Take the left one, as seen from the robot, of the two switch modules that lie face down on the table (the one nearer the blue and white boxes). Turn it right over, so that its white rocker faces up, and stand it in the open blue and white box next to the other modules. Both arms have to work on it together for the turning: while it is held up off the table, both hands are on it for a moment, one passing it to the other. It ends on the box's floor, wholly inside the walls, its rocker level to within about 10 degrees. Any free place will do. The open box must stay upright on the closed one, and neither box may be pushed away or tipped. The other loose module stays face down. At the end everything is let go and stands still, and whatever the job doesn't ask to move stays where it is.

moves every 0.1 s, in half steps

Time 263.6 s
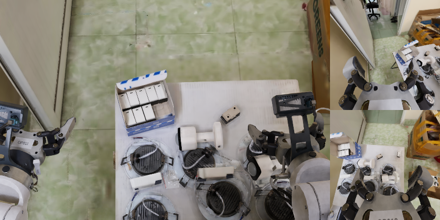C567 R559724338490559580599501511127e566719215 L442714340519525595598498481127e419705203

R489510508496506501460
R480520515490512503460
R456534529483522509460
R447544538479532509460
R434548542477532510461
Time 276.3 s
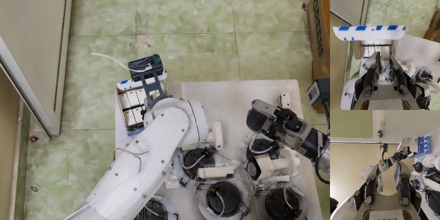C567 R543717342416497555499600503042e575716231 L497749356487583553595496530022e457696261

L502508500
L502516498
L502522498
L500530498
L500532498
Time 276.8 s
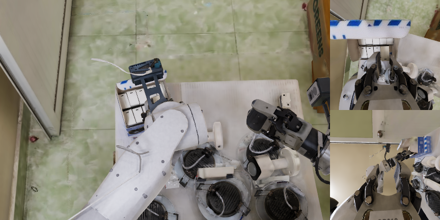C567 R543717342416497555499600503042e575716231 L498754356487583554595496530022e458696260

L500528498
L500522498e515498492
L502516500e513498494
L502512498
L500506500
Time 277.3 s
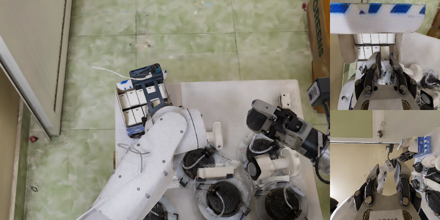C567 R543717342416497555499600503042e575716231 L497758355487584553595496530022e460696259

hold
hold
hold
L500500500500500500514
L500500500500500500507
L500500500500500500505
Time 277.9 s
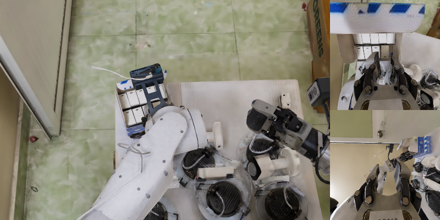C567 R543717342416497555499600503042e575716231 L498758356487584553595496530030e460696259

hold
hold
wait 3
L502482490
L505466477
L512440460
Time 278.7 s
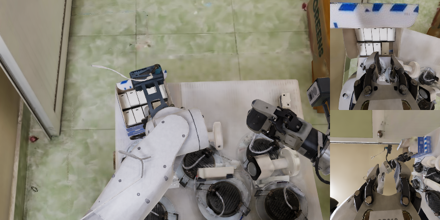C567 R543717342416497555499600503042e575716231 L498754352486584552595497531029e459698257

L518426443
Re500500502 L517448463e489514479
L515460467e495510483
L511460456
L516462461
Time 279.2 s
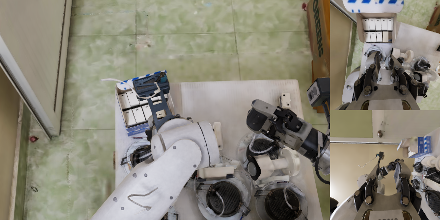C567 R543717342416497555499600503042e575716231 L501741341486584553595496530029e456701253

L512474474
L506490487
L503494495
hold
hold
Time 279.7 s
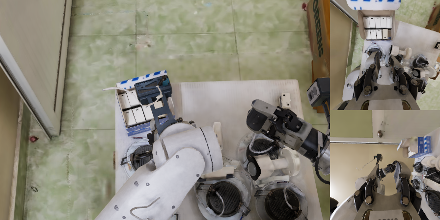C567 R543717342416497555499600503042e575716231 L502739339487584553595496530029e456702251

hold
hold
hold
hold
hold
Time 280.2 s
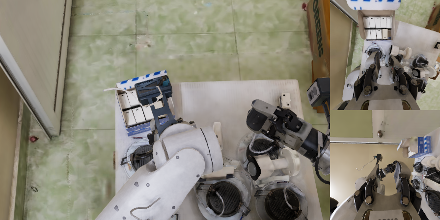C567 R543717342416497555499600503042e575716231 L502739339487584553595496530029e456702251

hold
hold
hold
hold
hold
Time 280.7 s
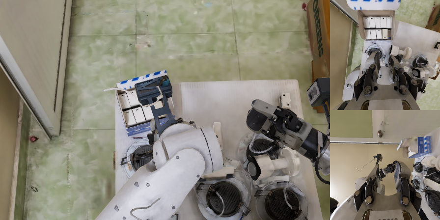C567 R543717342416497555499600503042e575716231 L502739339487584553595496530029e456702251

done
